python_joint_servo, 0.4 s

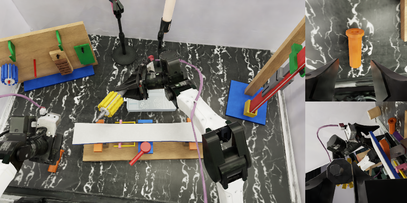R joints 27 130 100 3 -65 86, 399 89 203, -9 98 -19, -35 -21 -91, 22. L joints 5 62 39 -49 3 12, 190 316 79, 33 -4 -94, -14 -99 -1, 52. Camera 57 -41 893, 41 3 -91, 10 -100 1
right.servo_j([0.463, 2.272, 1.752, 0.050, -1.142, 1.507])
right.gripper.move(0.022)
left.servo_j([0.083, 1.074, 0.687, -0.854, 0.058, 0.210])
left.gripper.move(0.052)

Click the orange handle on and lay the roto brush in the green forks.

right.gripper.move(0.000)
left.servo_j([0.077, 1.101, 0.687, -0.860, 0.053, 0.206])
